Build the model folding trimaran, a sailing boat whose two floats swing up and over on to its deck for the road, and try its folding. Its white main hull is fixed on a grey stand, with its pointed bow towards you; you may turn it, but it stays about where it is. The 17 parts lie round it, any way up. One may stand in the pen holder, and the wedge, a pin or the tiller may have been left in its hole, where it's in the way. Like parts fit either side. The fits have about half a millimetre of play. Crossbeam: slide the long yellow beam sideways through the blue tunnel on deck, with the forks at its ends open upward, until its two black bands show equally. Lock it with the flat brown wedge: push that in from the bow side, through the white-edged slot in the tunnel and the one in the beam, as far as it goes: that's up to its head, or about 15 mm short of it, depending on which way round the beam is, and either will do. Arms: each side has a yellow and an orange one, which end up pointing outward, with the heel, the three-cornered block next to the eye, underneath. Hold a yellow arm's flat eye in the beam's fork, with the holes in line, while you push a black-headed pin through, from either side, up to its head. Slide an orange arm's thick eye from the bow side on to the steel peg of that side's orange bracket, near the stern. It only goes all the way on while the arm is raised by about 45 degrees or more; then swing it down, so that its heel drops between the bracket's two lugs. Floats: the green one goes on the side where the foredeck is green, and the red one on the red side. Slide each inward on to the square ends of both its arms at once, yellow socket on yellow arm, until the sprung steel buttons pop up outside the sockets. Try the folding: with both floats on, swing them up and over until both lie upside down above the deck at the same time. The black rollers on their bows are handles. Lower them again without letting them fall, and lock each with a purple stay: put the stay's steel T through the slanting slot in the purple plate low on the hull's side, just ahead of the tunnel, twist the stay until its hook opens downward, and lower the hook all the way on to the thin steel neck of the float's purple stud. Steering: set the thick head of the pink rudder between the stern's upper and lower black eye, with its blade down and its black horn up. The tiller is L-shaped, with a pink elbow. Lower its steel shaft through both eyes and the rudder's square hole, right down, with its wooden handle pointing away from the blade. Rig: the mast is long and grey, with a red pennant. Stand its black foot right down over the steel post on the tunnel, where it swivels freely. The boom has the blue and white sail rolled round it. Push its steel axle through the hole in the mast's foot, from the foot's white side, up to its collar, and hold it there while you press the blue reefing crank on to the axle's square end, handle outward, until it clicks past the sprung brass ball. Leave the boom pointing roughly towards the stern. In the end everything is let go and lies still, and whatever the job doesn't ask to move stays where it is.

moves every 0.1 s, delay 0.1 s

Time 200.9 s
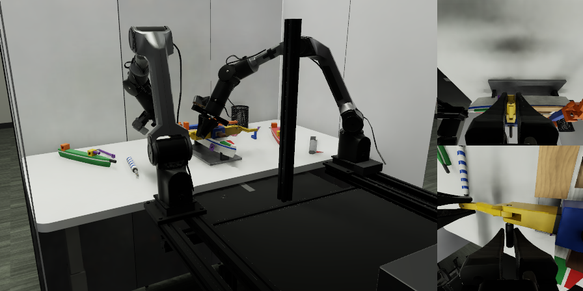C517 R480590562455586476574551544010 L461592558548584525452501588009

R498499504
R499499503
R499499502
R499499502
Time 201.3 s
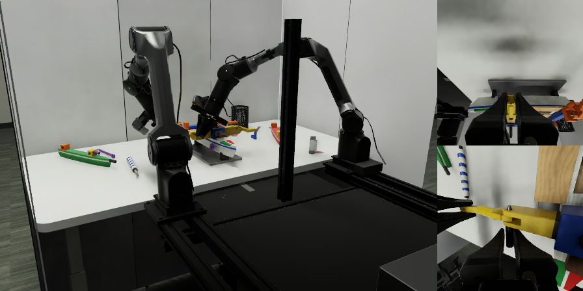C517 R479590562456586476575551543010 L461592558548584525452501588009

R499499502
R499499502
R498499502
R498499502
R499499502
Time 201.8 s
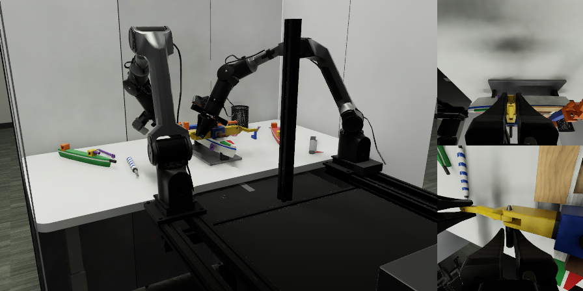C517 R479590562456586475575551543010 L461592558548584525452501588009

R499499502
R498499502
R498499502
R499499502
R498499502
R498499502
R499499502
R498499502
R498499502
R498499502
R498499502
R498499502
R499499502
R499499502
R499499501
R499499501
R499499502 L501502500501500498507
R499499502 L501504501503500495500
R499499501 L501507501505500492500
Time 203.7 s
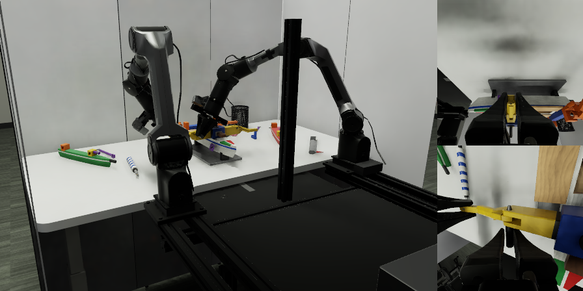C517 R479590562456586475575550544010 L461592558549583526452500588010

R499499501 L502508501506500490500
R499499501 L502507501506500491500
R499499502 L503506501505500491500
R499499502 L503506501504500491500
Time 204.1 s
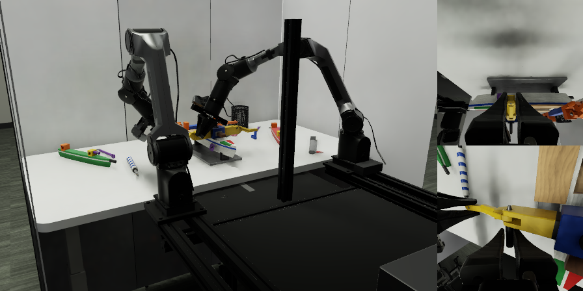C517 R479590562456586475575550544010 L461594558556577532452498588010

R499499501 L503504500503500493500
R499499501 L502502500501500496500
R499499502
R499499502
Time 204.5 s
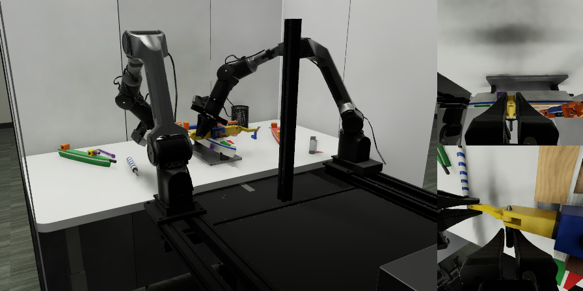C517 R479590562456586475575550544010 L461595558559573534452498588010

R499499501
R499499501
R499499501
R499499501
R499499501
R499499502
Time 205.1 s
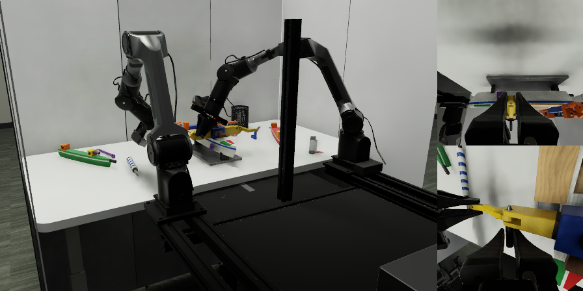C517 R479590562456586475575550544010 L461596558560573533452500588010

R499499502
R499499501
R499499501
R499499502
R499499502
R499499501
R499499501
R499499502
R499499501
R499499501
R499499501
R499499502
R499499501
hold
R499499501
R499499501501500501522 L501500500500500500522
R499499502501500501522 L501500500500500500522
R499499501501500500516 L500500500500500500513
hold
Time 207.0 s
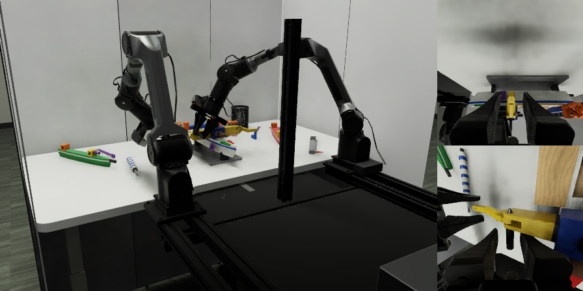C517 R479590563455586477574551543030 L462595558560572533452500588031

hold
R501500498
hold
R503496499 L500497499
R505492500 L499493499
R508481501 L498490499
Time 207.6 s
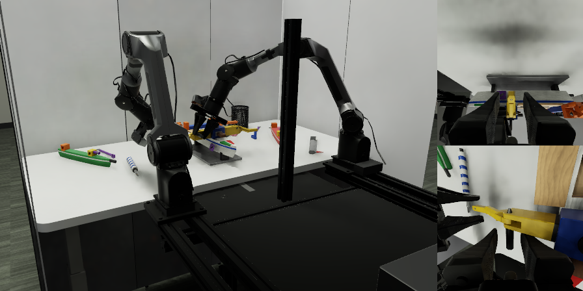C517 R479590563455586477575550544030 L462595558561572533452500587031

R510471501 L497486498
R512455503499500501526 L496489498
R514445503499500501526 L497493498
R516440518502502502514 L498496499
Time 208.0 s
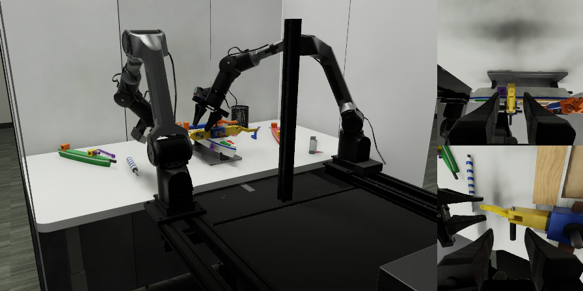C517 R481579566453586478574551544055 L461593558561572533451501587031

R517440534505505503500 L498497499
R519446549508508505500 L498497499
R519451558510509506500 L498497499
R523456560511510505500 L498497499
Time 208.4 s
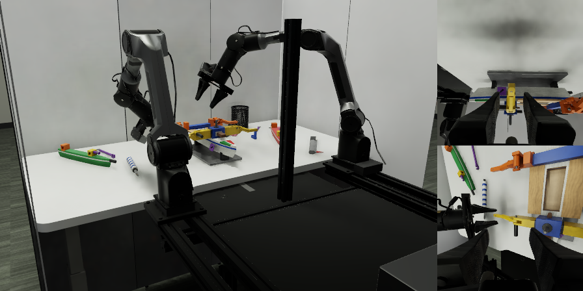C517 R485561582447584490574552543056 L461593558561572533451501587031

R526459561511510504500 L498496499
R533469561511510501500 L498497499
R538478561510511498500 L499498499
R545496559508510493500
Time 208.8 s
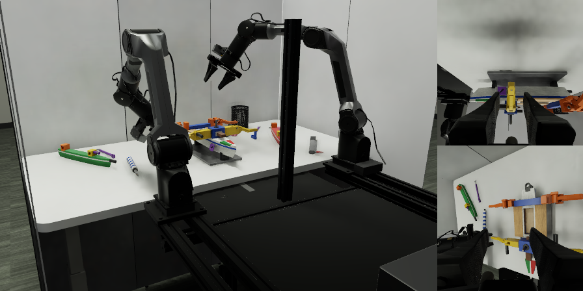C517 R493550605443582509578550539056 L461592558561572533452500588031

R549510556505510490500
R551527548501509486500
R552541541498509484500
R553550533495508482500
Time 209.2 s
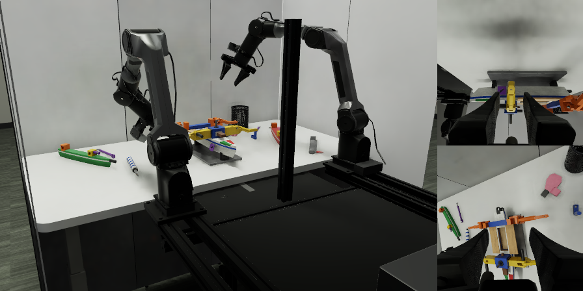C517 R511557626457588521588537529056 L461592558560572534452500588031

R556555528492507481500
R560557522490507481500
R562557517489507481500
R564557510487507482500
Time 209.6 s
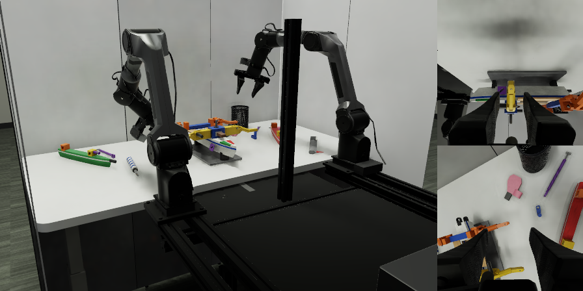C517 R528571636474595519596523518056 L461592558560572534452500588031

R565556505486507482500
R565555499485507484500
R564553494485507485500
R549549490487505488500
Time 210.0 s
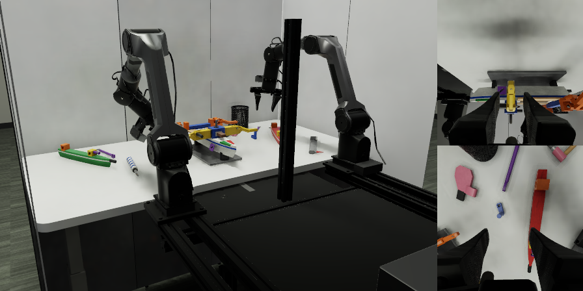C517 R549588639491599509599508507056 L461592558560572534452500588031

R534546489489503491500
R517536490493500495500
R506527492496499498500
R502515493
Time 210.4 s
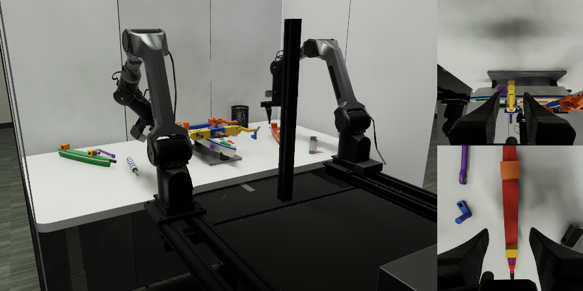C517 R557600638498600501600502504056 L461592558560572534452500588031

R501508494
R501505493
R501505493497499499500
R501505492497500499500
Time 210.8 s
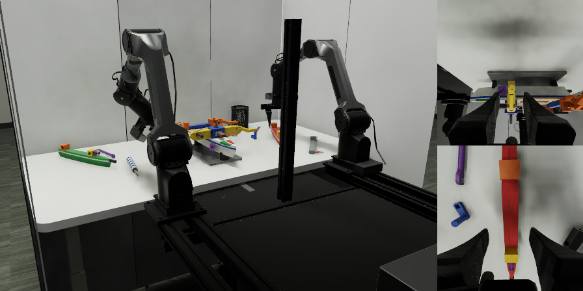C517 R557601638498600502600502504056 L461592558560572533452500588031

R501504492497500499500
R501504493497500499500
R501504493497500499500
R501503492497500499500
R501503493
R501503493
R501503493
R501503493
R501503493
R501503493
R501502494
R500502495
R500501496
R500501496
R500501496
R500501496
R500501496
R500501497
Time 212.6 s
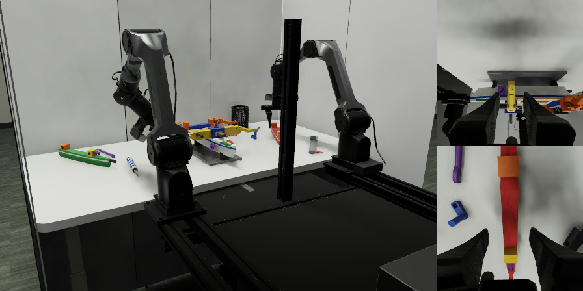C517 R557602637499600501600501504056 L461592558560572533452500588031

R499500498
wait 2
R500506498
R500512498
R500519499
R499524500
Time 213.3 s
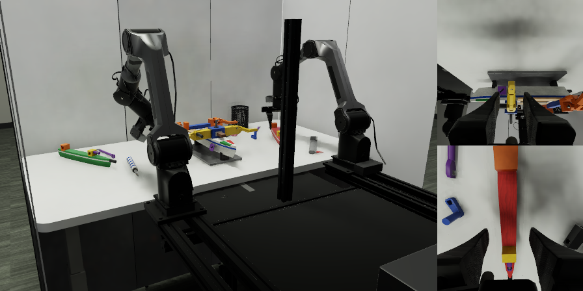C517 R558605635500600498600500504056 L461592558560572533452500588031

R498522502
R498519503
R498511504501499500460
R498505504501499500460
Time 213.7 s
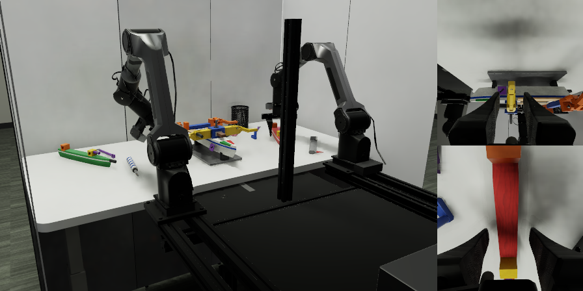C517 R558611635500600497600500504043 L461592558560572533452500588031

R498501503501500500460
R498499504502500501475
R499499504502500501475
R499499504502500501475
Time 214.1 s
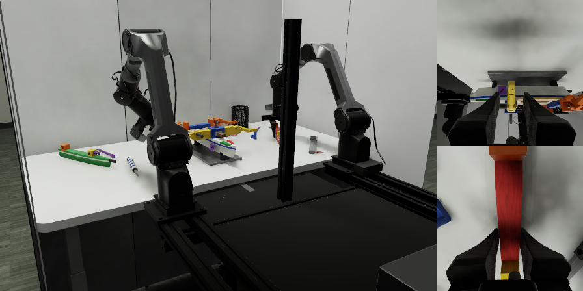C517 R558611635500600497600500504026 L461592558560573533452500588031

R498499504
R498499504
R498499504
R498499504
R498499504
R498499504
R498499504
R498499504
R498499504
R498499504
R498499504
R498499503
R499499503
R499499503
R499499503
R499499503
R499499503
R499499503
R499500503
R499499503
R499499502
R499500502
R499500503
R499499503
R499499502
R498491502 L497492500
R498482501500499500490 L494484498
R486463493500493501490 L506470512504501495500
R474446483500486501490 L519460525509501490500
R459451464499476501490 L538458541515501485500
R448464450498468500490 L553458552519501481500
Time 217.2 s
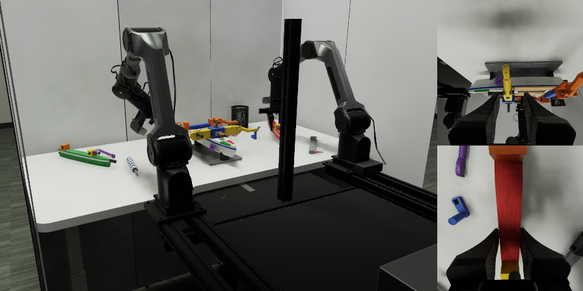C517 R551600634498600502599502516026 L464582564565566538452497587031

R452491445496469499490 L560459555521501480500
R463512444494473498490 L560462554520500479500
R473517453494481497490 L551467547517498482500
R476512463496487498490 L542471541514497484500
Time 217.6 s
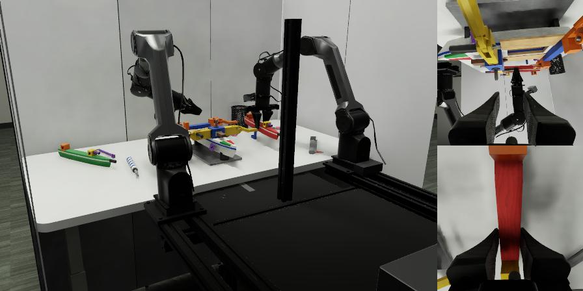C517 R536600618498600499589502546026 L484570580577541549451489586031

R481504475497494499490 L529480530510497489500
R487501481497497499490 L519486522508497492500
R495501486497499498490 L510493514505498496500
R500501490497501498490 L504497510503498498500
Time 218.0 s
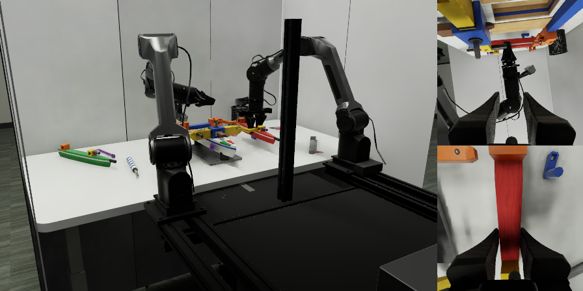C517 R531601614497600499586503551026 L492565587579529554448486584031

R501500492497501498490 L501499507
R502500493497501498490 L501500506
R502500493497500498490 L501500506
R502500492497500498490 L501500505
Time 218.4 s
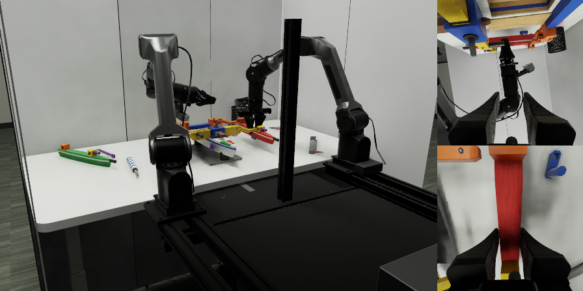C517 R530601614497600499586503551026 L492564587579529555447486584031

R502500492497500498490 L501500505
R502500493497500498490 L501500505
R502500493497500498490 L501500505
R502500493497500498490 L501500505
R502500493497500498490 L501500504
R502500493497500498490 L501500503
R502499493497500498490
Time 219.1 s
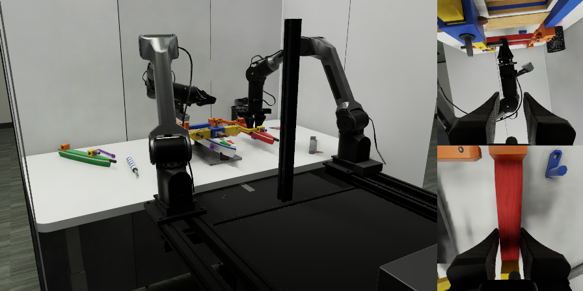C517 R530601613498600499586503551026 L492564589579528555447485583031

R502499495
R502499497
R501499498
R501499498
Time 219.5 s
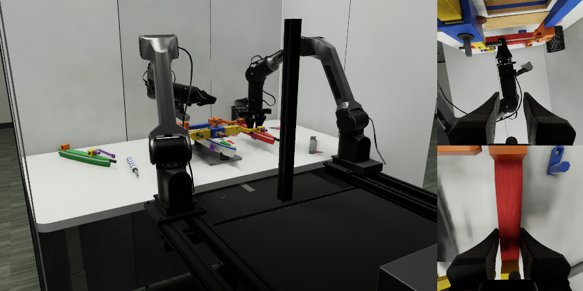C517 R531602612499600498586502551026 L492564589578528555447485583031

R500499498
R500499498
R501499498
R501499499
R500499499
R500499498
R501498498
R501498498
R500498498
R499498497
R498497496
R498497494498501500490
R498497496
R499497497
R500497498
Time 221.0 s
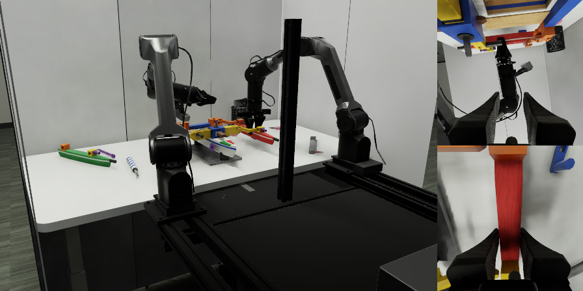C517 R530601612498600497586503551026 L492564589578528555447485583031

R500498498
R500498498
R500498498
R500498498
R500498499
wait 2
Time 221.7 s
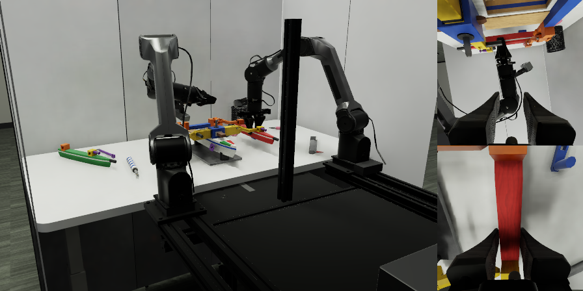C517 R530601611499600496586503550026 L492564589578528555447485583031

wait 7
R500499500
hold
R499499498
R497499498
R496499497
R495499497
R494499496
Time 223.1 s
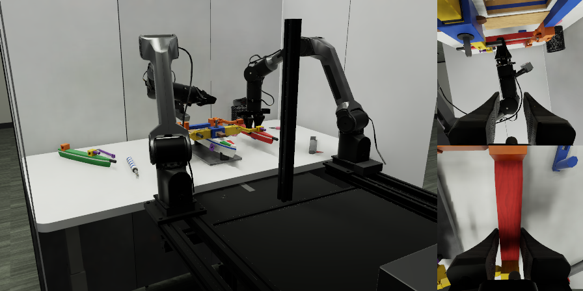C517 R529601610499600496586503550026 L492564589578528555447485583031

R493499496
R494500496
R494501496
R493502496
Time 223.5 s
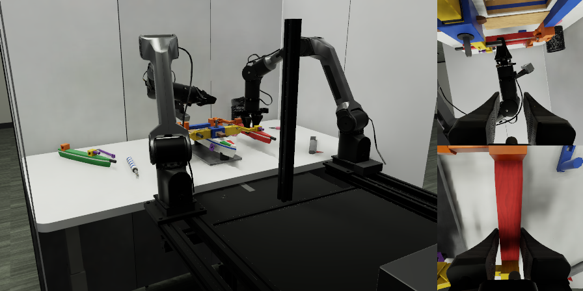C517 R527600609498600497586503550026 L492564589578528555447485583031

R493502496
R491501495
R489501494
R489501494
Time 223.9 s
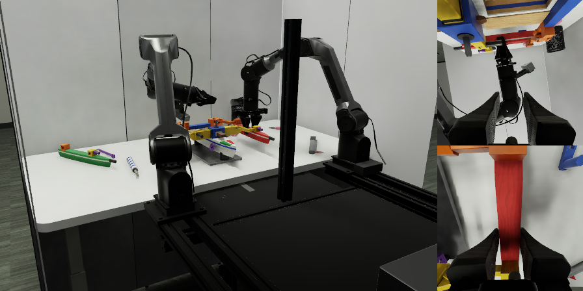C517 R526600609499600496588503547026 L492564589578528555447485583031

R488501493500497501490
R488501493
R489500494
R489500494
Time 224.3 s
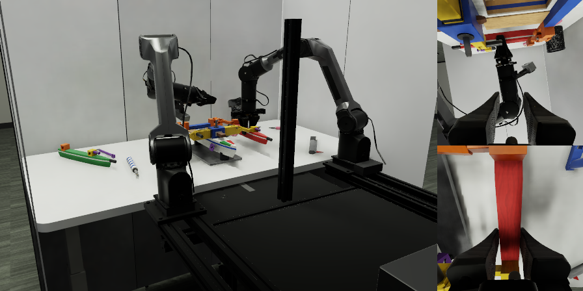C517 R523600607499600496587503549026 L492564589578528555447485583031

R489500493
R491500495
R492500496
R494501497
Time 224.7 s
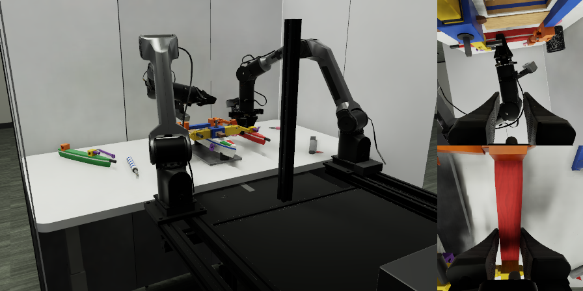C517 R522600607499600496587503549026 L492564589578528555447485583031

R495500497
R495500497
R496501498
R496500498
R496500498
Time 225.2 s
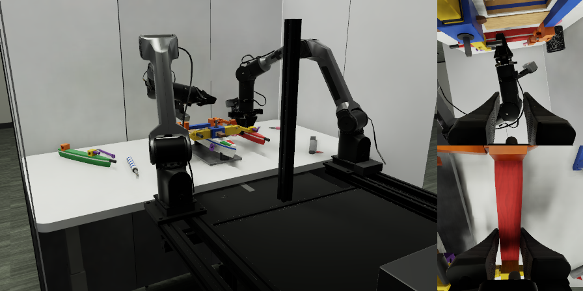C517 R522600606499600496587503549026 L492564589578528555447485583031

R496501498
R496501498
R496501498
R496500498
R496501498
R497501499
R498501499
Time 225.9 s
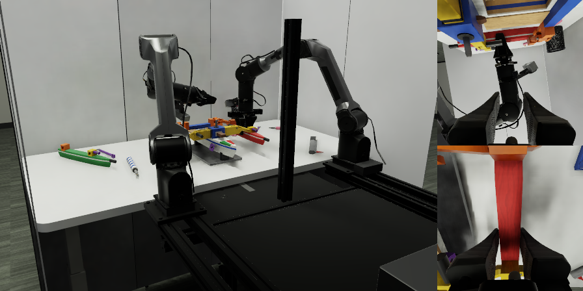C517 R521600606499600496587503549026 L492564589578528555447485583031

R498500499
R498500499
R498501499
R498501499
R498501499
R498501499
R498501499
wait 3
R499500499500500500522 L496502501501502504525
